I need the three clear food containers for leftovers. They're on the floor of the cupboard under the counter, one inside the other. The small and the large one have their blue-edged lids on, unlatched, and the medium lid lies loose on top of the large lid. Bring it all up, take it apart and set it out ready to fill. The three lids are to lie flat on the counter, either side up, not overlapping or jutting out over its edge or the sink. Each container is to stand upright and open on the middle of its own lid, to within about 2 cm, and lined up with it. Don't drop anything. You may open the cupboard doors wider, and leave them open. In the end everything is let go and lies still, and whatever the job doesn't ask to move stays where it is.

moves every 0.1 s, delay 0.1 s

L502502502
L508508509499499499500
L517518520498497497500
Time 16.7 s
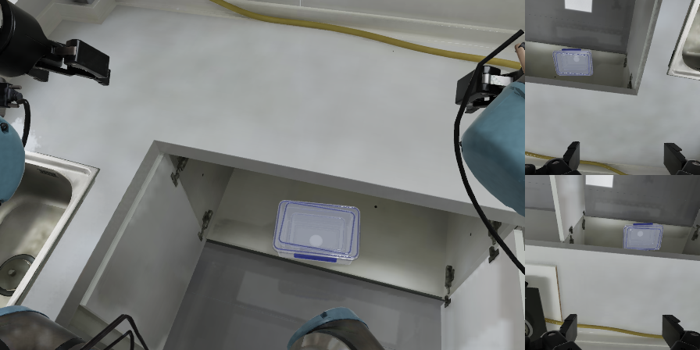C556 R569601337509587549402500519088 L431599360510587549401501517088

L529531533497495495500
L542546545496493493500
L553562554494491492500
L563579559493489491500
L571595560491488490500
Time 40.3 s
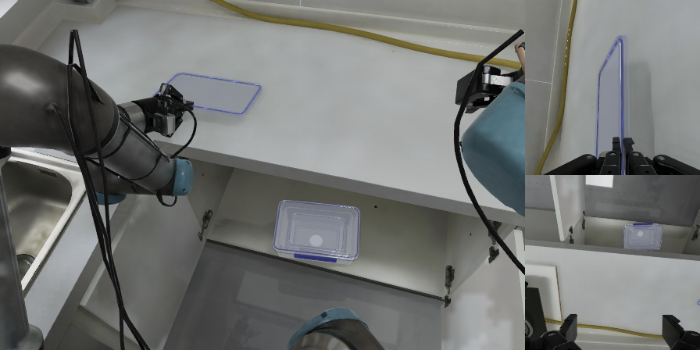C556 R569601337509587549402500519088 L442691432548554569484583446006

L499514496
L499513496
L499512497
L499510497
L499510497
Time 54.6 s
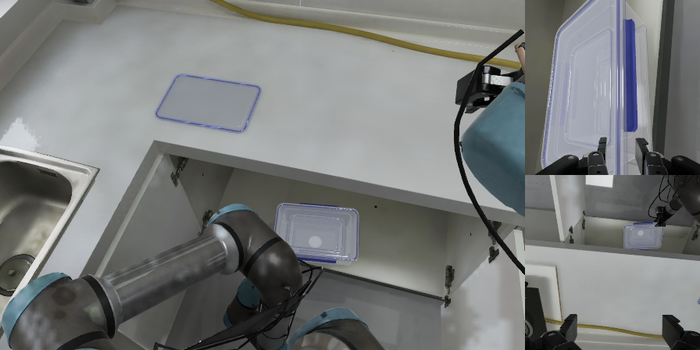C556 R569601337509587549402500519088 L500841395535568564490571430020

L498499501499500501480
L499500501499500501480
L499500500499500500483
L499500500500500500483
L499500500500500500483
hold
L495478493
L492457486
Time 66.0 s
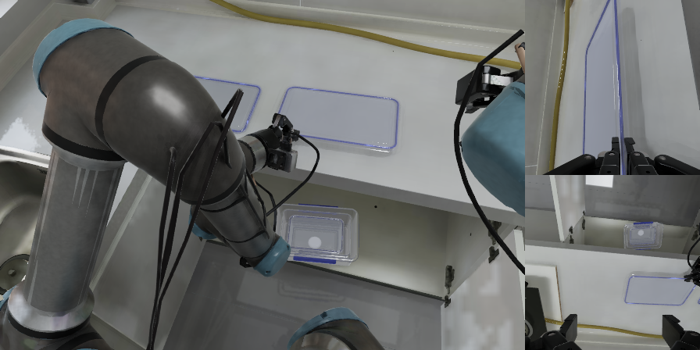C556 R569601337509587549402500519088 L507695408551554568482583448008

L499508498
L499507498
L499507498
L499506498
L499506499
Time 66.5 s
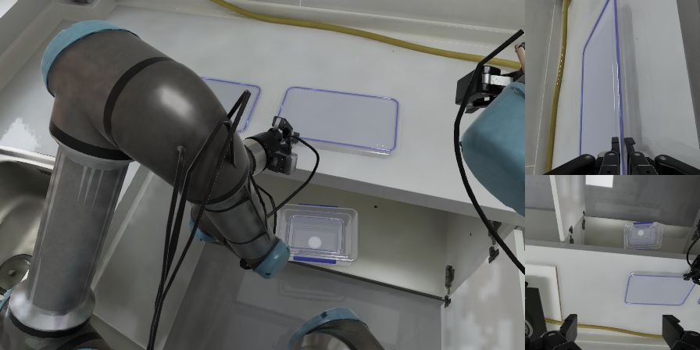C556 R569601337509587549402500519088 L507696407551554568482583448008

L499506499
L499506499
L499506499
L499506499
L499505499
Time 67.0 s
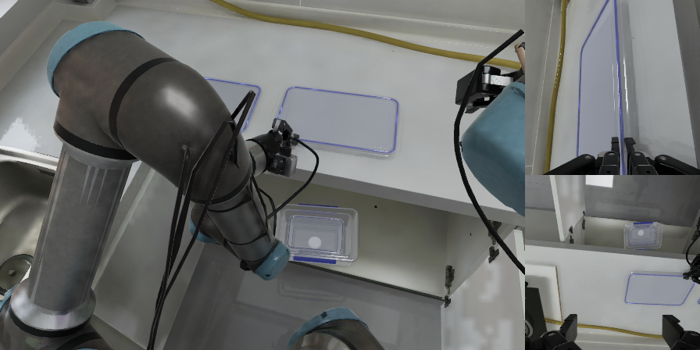C556 R569601337509587549402500519088 L507698407551554568482583447009

L499505499
L499505499
L500504499
L500503499
L500502499
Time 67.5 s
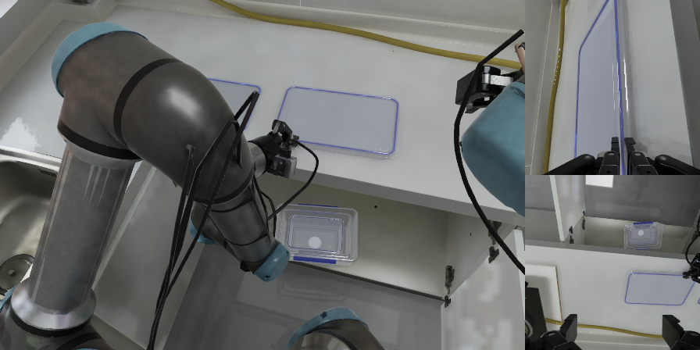C556 R569601337509587549402500519088 L507699407551554568482583447009

L500502499
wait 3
L498498495499499501517
L497494491499499501517
L494486482499499501517
L492479475500500500517
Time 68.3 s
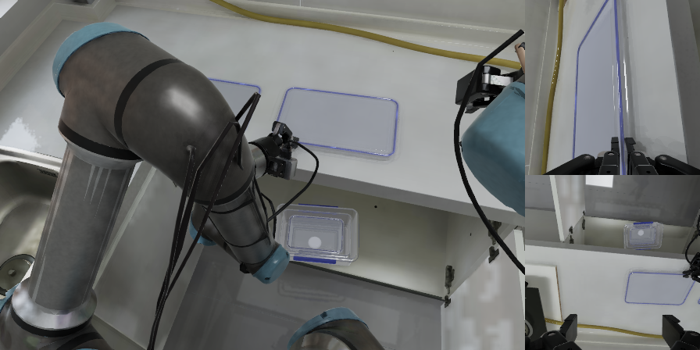C556 R569601337509587549402500519088 L506699406550554567482583447011

L489468468497500501512
L486461463494500501500
L484455460491500502500
L482452459489500503500
L481450458488500503500
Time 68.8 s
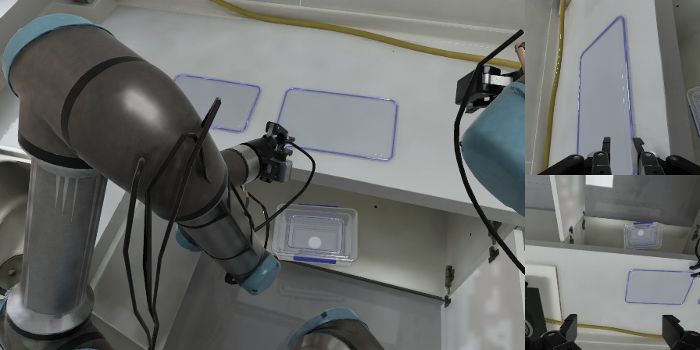C556 R569601337509587549402500519088 L503690396549558565481580443026

L480449457487500503500
L484461467490500503500
L489473477493500502500
L493485486496500501500
L497492493
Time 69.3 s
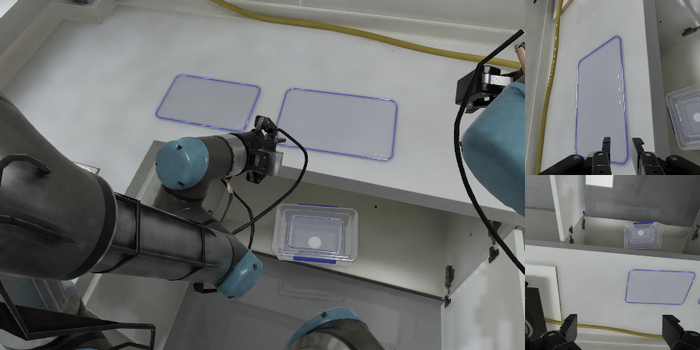C556 R569601337509587549402500519088 L498677386547567558478572434026

L499496497
L499497499
L500498499
L500498500
hold
